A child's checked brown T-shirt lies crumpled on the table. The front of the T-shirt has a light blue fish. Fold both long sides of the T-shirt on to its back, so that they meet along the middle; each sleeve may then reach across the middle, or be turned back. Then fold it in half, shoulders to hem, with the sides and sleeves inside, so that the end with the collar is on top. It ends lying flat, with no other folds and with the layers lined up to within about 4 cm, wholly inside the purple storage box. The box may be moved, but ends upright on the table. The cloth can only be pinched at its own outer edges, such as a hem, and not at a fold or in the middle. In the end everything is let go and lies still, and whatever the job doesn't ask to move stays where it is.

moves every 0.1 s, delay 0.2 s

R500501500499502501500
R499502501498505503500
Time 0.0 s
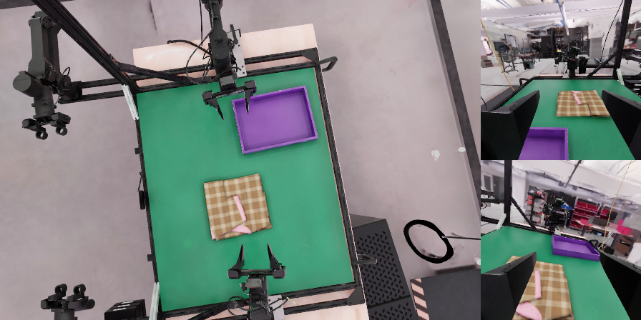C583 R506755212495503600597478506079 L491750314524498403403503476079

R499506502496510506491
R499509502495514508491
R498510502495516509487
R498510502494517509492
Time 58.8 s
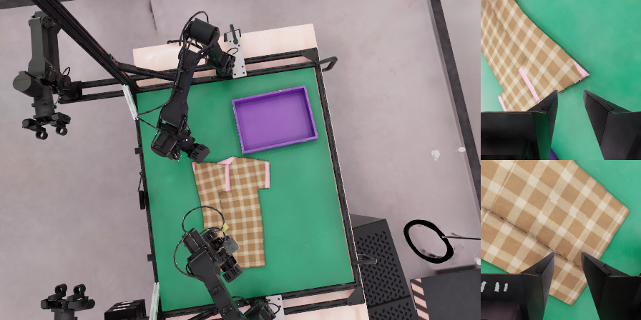C583 R484789202525597502561486422032 L452787284523587456423544546032

R507500511500492499500 L499498501497486503500
R507500510499493499500 L499499501497487503500
R507501510499493500500 L499499500496487502500
R507501512500493500500 L499499501496486502500
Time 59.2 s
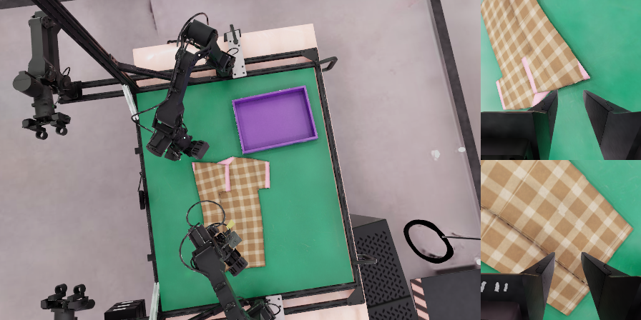C583 R486789206526597504569485429032 L452786285529585457415543529032

R506500511500493500500 L499499501496487502500
R506500511500493499500 L499499501497487503505
R507500512500492499500 L498499501497487503505
R506500511500493500500 L499500501497488502500
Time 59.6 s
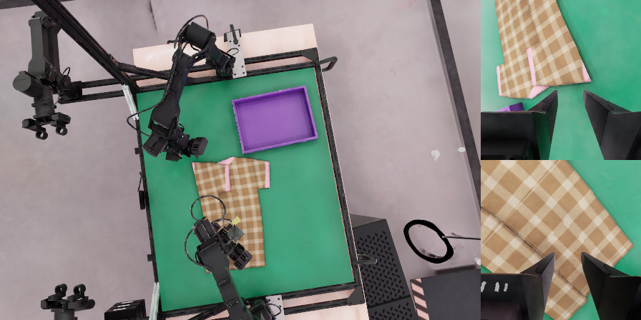C583 R489789210525597505574485435032 L452785285534584458411543513032

R507500510499493500500 L499499501496487502500
R508500512500493500500 L499499501496486502500
R506500510500493500500 L499499501497487503500
R506501510500493499500 L499500501497487502500
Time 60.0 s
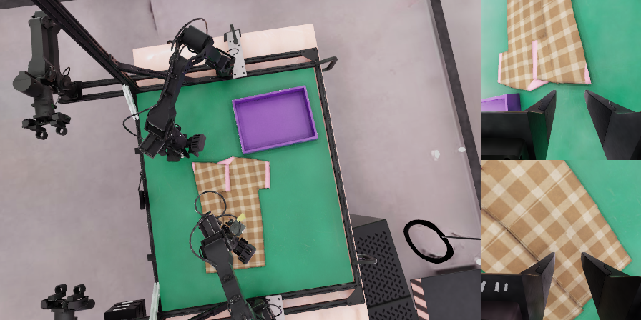C583 R492790215524597507581484444032 L451785285540583460409540492036

R507500512500492499500 L498498501496486503500
R507500511499493500500 L499499501496488502500
R507500511499493500500 L499499501497488502500
R507500512500493500500 L499499501497486502500
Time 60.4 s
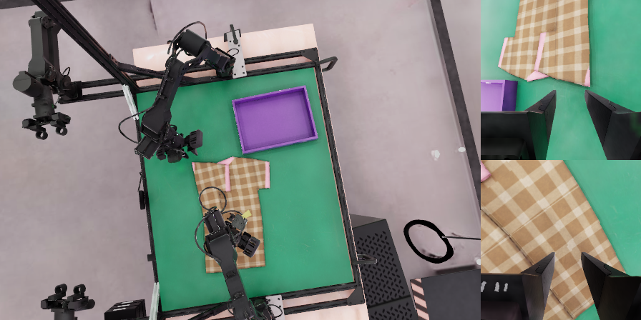C583 R495790220524597509587483453032 L451784286545582464411537473036

R506500510500493500500 L499499501496487503500
R506500510500493499500 L499499501496487503500
R507500511500492499500 L499499501496486502500
R506500511500493500500 L498499501497488502500
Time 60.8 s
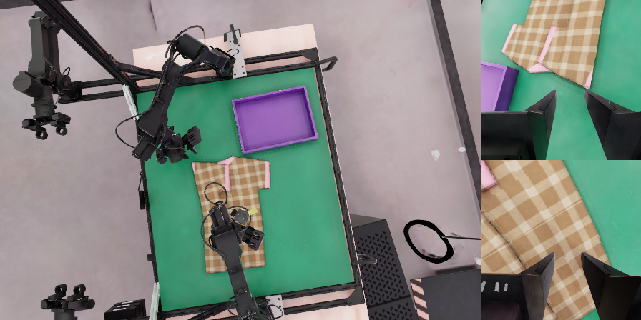C583 R497790224523597511590483461032 L451784286548582468416533457036

R507501511499493500500 L499499502497488502500
R507500512499493500500 L499499501496486503500
R505500511500493500500 L499499501496487503500
R506500510500493499500 L499499501497487502500
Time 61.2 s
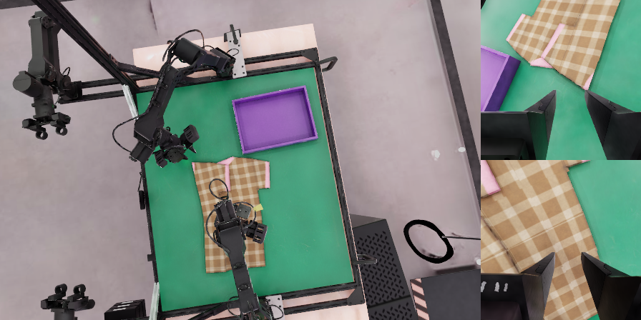C583 R500790228522597512593483469032 L450783287551581472424529442036

R507501511500492499500 L498500501497486502500
R507500510500493500500 L499500502497487502500
R506500511500493500500 L499500501496488503500
R506500511499493500500 L498498500496488503500
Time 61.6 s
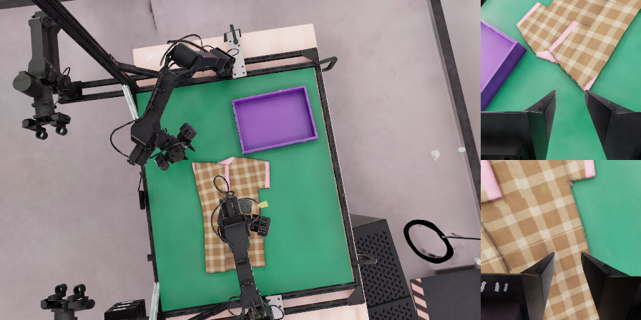C583 R503790232521597514596482480032 L450783288554581479437523425036

R507500510499494500500 L498500501497487503500
R504500506500496500500 L500500501499492501500
R503501505500496500500 L500499501498493501500
R503501507500495500500 L499499501498492501500
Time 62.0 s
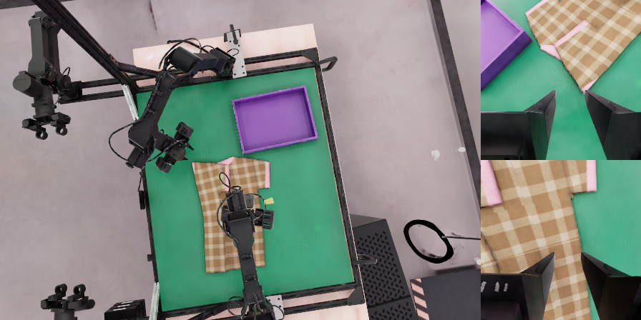C583 R505790236520597515598482488032 L449782288555582484449517416036

R505500508500495500500 L498499501497490502500
R504500507500496500500 L498500501498491502500
R502501504 L499500500498495501500
R503500504500498499500 L500500501499495501500
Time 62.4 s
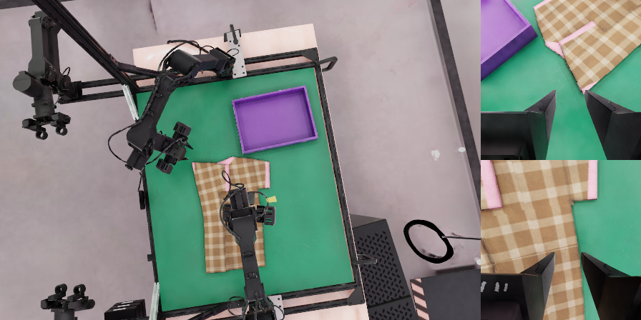C583 R506791238519597516598482493032 L449782288555582487457515411036

R503500505500497499500 L500500501499494501500
R503500505500496500500 L499500500498493501500
R503500505500497500500 L499500501498494501500
R502500504499497500500 L499500501499494502500
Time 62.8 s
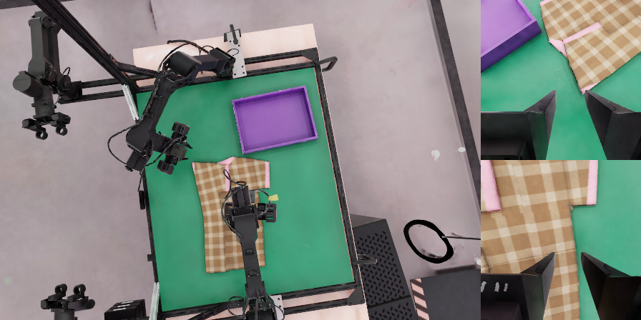C583 R507791240518597517598482498032 L449782289555583490465512407036

R503499505500497500500 L500500501499494501500
R502500503 L500500500499496501500
R502500503500498500500 L499500501498494501500
R502500504500497500500 L499500501498491501500
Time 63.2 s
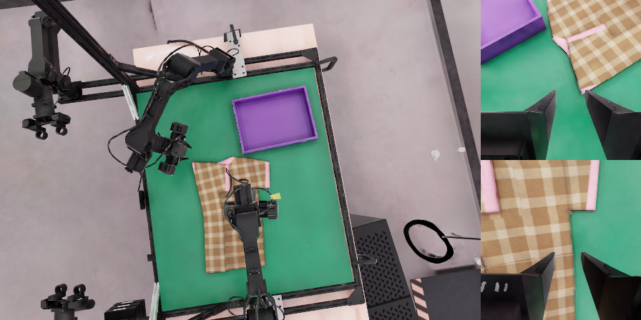C583 R508791242518597517598482501032 L449782289555583492471510405036

R503500505 L499499501497490502500
R502500504500498500500 L499500501498491502500
R501500504500497500500 L499500501499493501500
R502499504500497500500 L500499501499494501500
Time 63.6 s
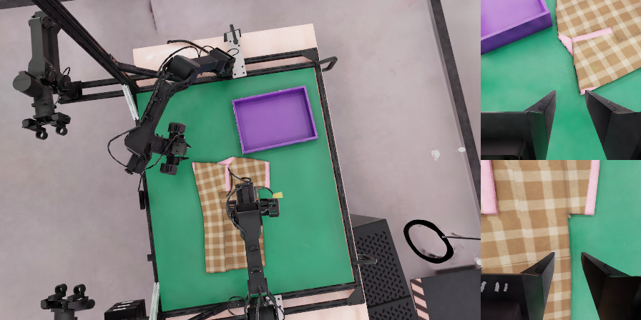C583 R509791243517597518598482504032 L448781289554584495482506402036

R503500504500497500500 L500500501499496501500
R502500503
R500501500
hold
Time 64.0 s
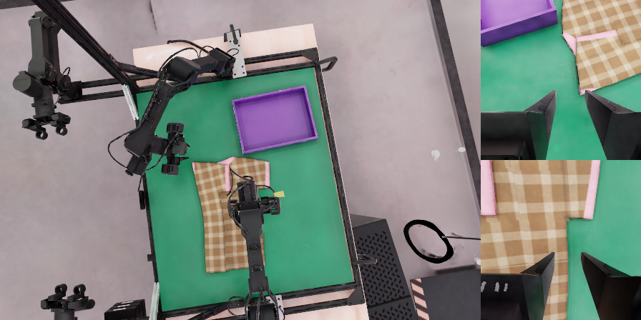C583 R510791245516597518598482508032 L448781290553584498489505401036

hold
hold
hold
R501506502500499500500
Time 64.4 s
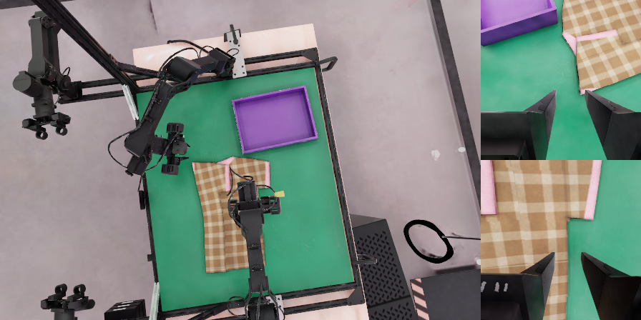C583 R510791245516597518598482508032 L448781290553585498489504401036

R501513503500498500500
R501511502
R500510502
R500510501500499500500
R500511500
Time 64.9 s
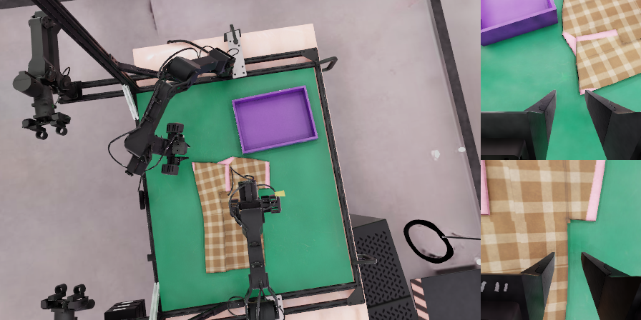C583 R510795245516597518598482509032 L448781290553585498489504401036

R501508501500499500500
R500507501
R501505500
R500504500
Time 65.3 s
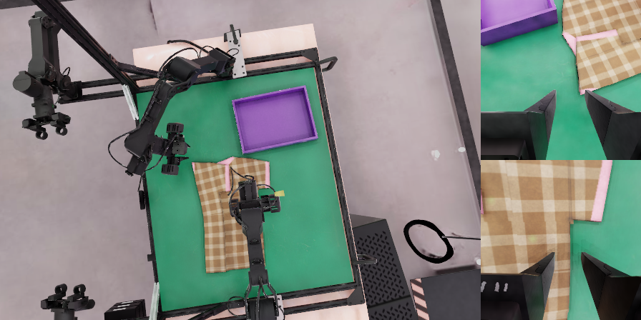C583 R510798246516597519598482511032 L448781290553585498489504401036

R500506499
R500505500
R500506500
R500504499499499500468
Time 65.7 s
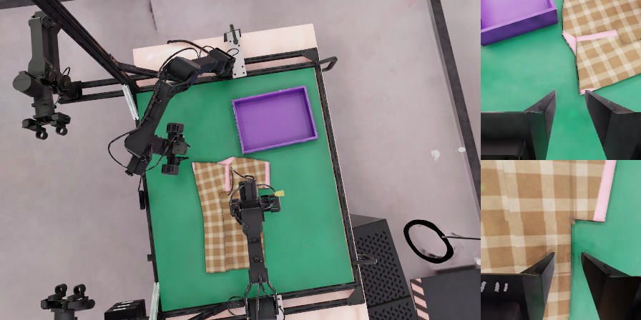C583 R510800246516597519598482511032 L448781290553585498489504401036

R500501500500499500468
R500500500500500500480
R500501499500500500489
R500501500500500500489
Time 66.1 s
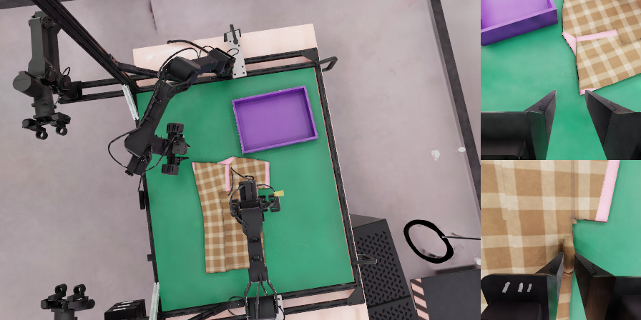C583 R510801246516597519598482511012 L448781290553585498489504401036

R501501500499500500489
hold
hold
hold
hold
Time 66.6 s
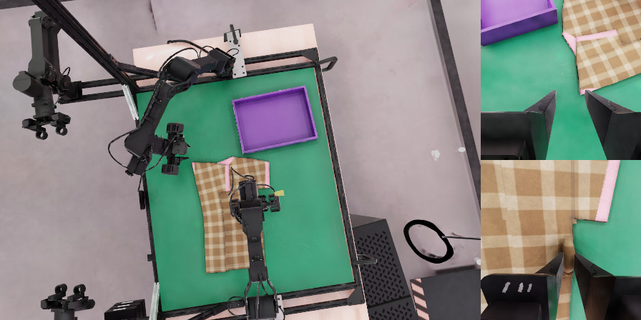C583 R510801246516597518598482512012 L448781290553585498489504401036

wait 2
R499493499501500497490
R498486500501500494490
R494471500502500489490
R490460499502500486490
R482454499503500484490
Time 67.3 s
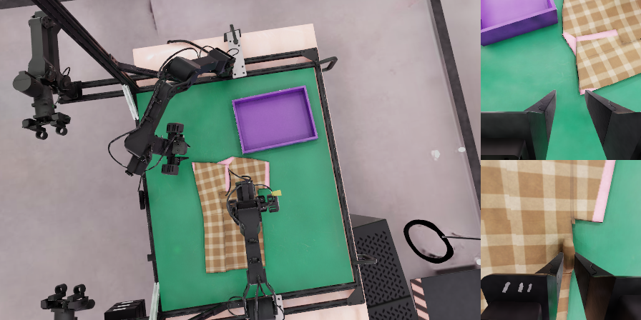C583 R510797246521596519596476512012 L448781290553585498489504401036

R475456498502500484490
R470469497502500484490
R467481496503500485490
R474492496502500489490
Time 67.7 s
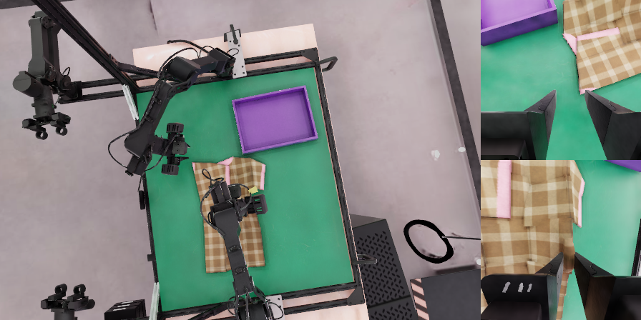C583 R500779245544587522587453512012 L448781290553585498489504401036

R475500497502500489490
R475509497501501489490
R474511497502500489490
R481512498501500492490
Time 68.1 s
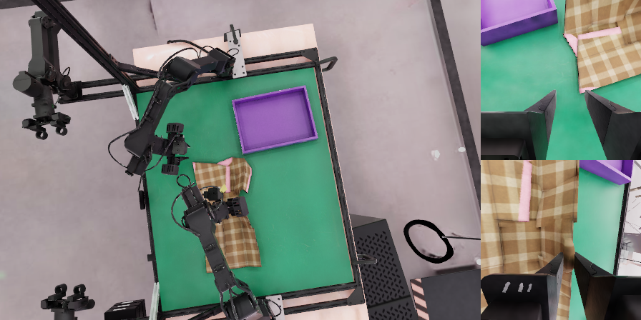C583 R488779244558578525578439511012 L448781290553585498489504401036

R487512499501500494490
R490511499501501497490
R492509499501500498490
R494507499500500498490
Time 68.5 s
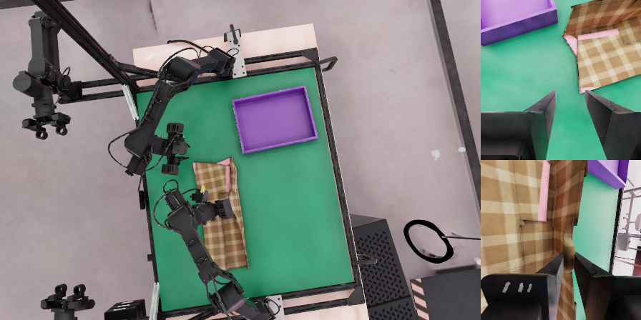C583 R483783243564573526573432510012 L448781290553585498489504401036

R494506500
R497504500
R498503500500500499490
R498504500
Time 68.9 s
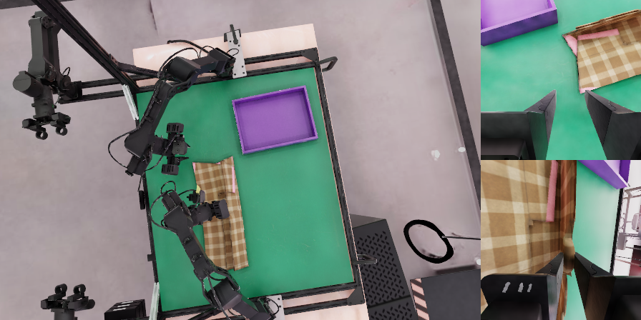C583 R480786243566571526571431510012 L448781290553585498489504401036

R498504500
R497504500
R497504500
R498502501501500499490
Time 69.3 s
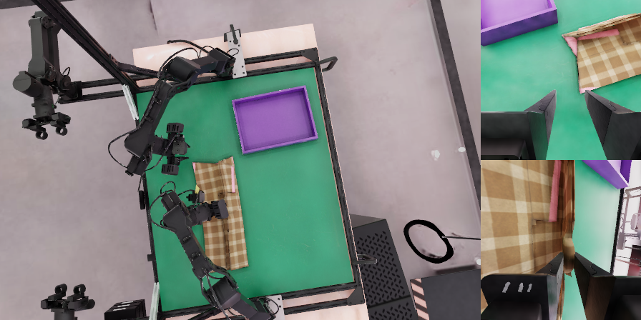C583 R480788243566570525570430510012 L448781290553585498489504401036

R498501500
hold
hold
hold
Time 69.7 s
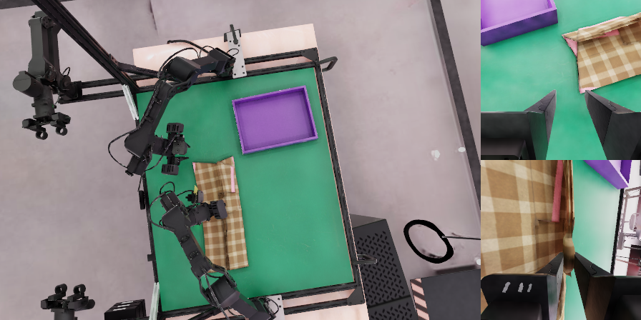C583 R479789243567570526570429510012 L448781290553585498489504401036

hold
hold
hold
hold
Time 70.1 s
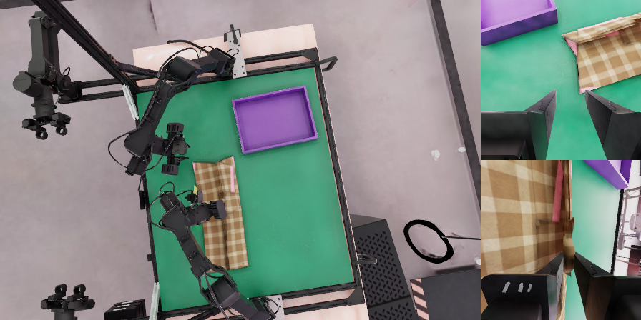C583 R479788243567570526570429510012 L448781290553585498489504401036

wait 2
R501500500500500500521
R500499500500500500521
R500500500500500500517
hold
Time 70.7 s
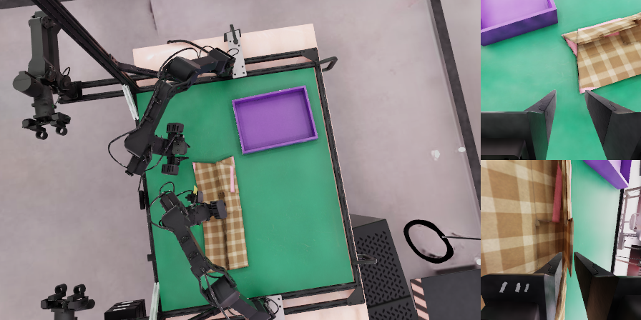C583 R479788243567570526570429510029 L448781290553585498489504401036

hold
hold
hold
R499495497499498502500 L501501499
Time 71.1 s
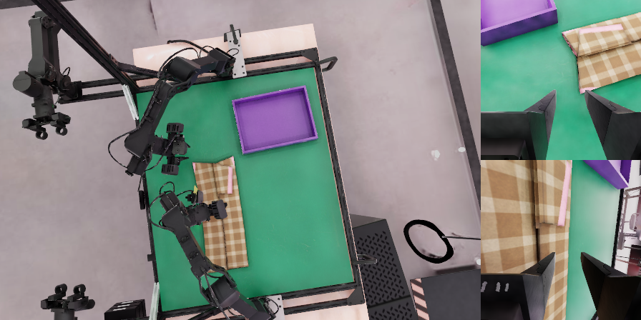C583 R479788243567570526570429510031 L448781290553585498489504401036

R498491493499496503500 L501502498
R498493494499496502500 L501501499
R497493493499496503500 L501501499
R498491491498495504500
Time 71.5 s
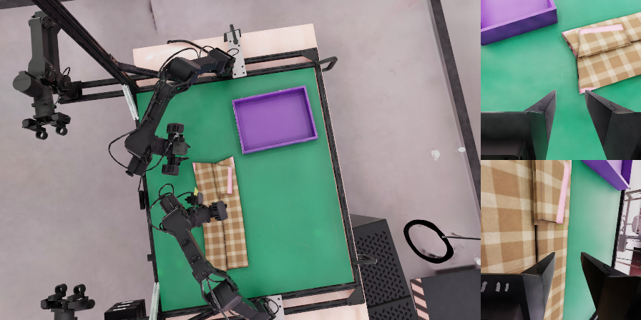C583 R479786241564572528571431513031 L448782289553585498489504401036

R497490490498494504500 L501502500
R497490490498494504500 L501501499
R498491491498495504500 L502502499
R499494489497492505500 L502501499
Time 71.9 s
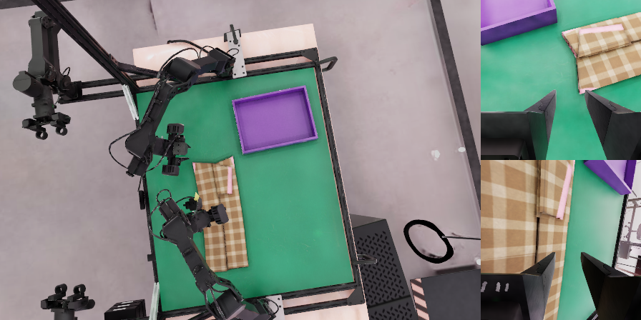C583 R478782238558575530574435519031 L448782289553585498490504401036

R501497487497490507500 L502501499
R501499487497490507500 L501502499
R501501487497490507500 L502502499
R503503486496489508500 L502502498
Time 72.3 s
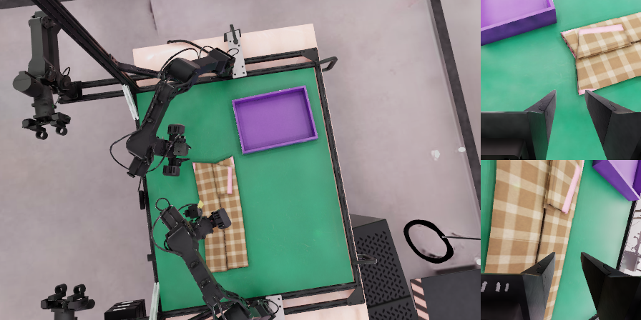C583 R478780233549580533576442529031 L449782289553585498490504401036

R503504488497489507500 L502501498
R502504487497490507500 L502501499
R503503487497489508500 L501502499
R502503488497490507500 L502502499
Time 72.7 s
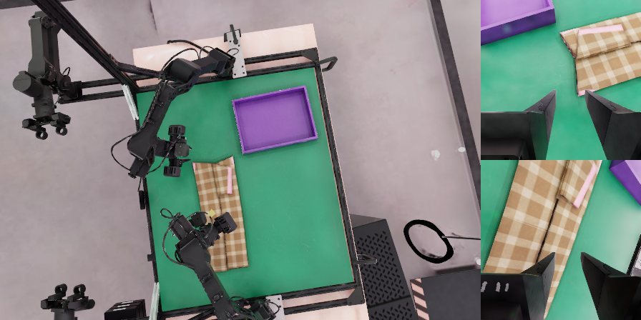C583 R479781228536586535576451542031 L449783288553585498490504401036

R503504488497490507500 L502503498
R502504487497489507500 L502502498
R502504488497489507500 L503503497
R502503488496490507500 L503503497
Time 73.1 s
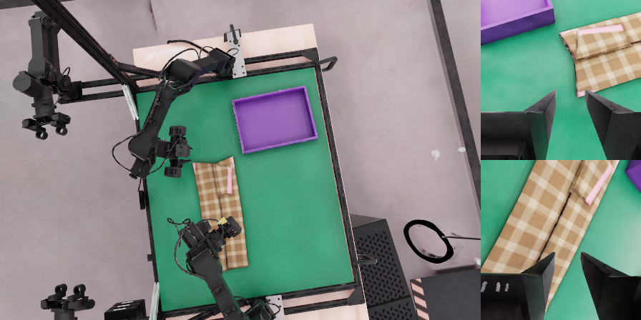C583 R480783223520592535574463556031 L450784287553585498490504401036

R503503486496489508500 L504504497
R503503487497490507500 L503503497
R502504487497489507505 L503503497500500500496
R502503486497489508505 L504504497
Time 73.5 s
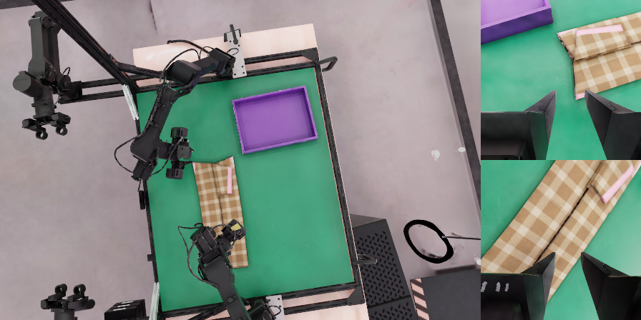C583 R481784218507594533569472567031 L451785286553585498490504401036

R502503487497490507500 L504504497
R502504487497490507500 L503504497
R503503487496490508500 L504503497
R502503488497490507500 L503503497
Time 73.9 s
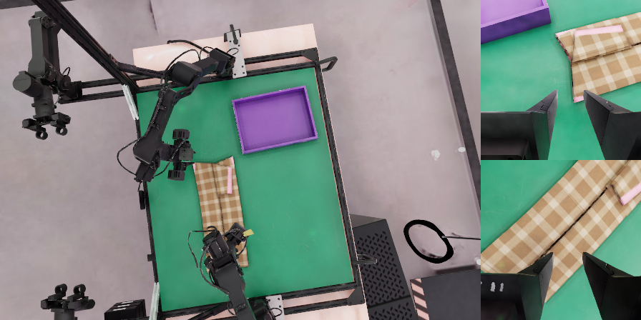C583 R482785213493595529561481577036 L452786285553585498490504401033

R503503487497489507500 L503503497
R503504485497489507500 L504504497
R503503487497490507500 L504503497
R502502487497489507500 L503503498
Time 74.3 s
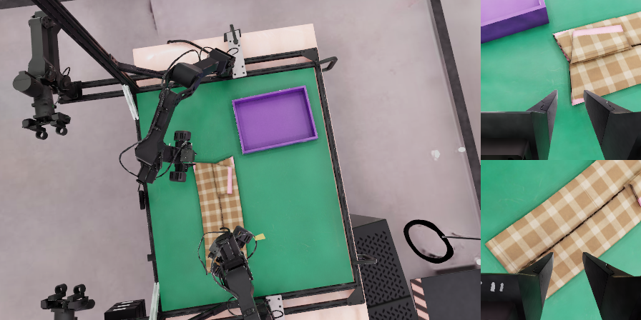C583 R483786207477595522550492586036 L454787284553585498490504401033

R503503487497489508500 L503503498
R502503487497490507500 L503503497
R503503487497490507500 L502502498
R503503486497489508500 L502502498
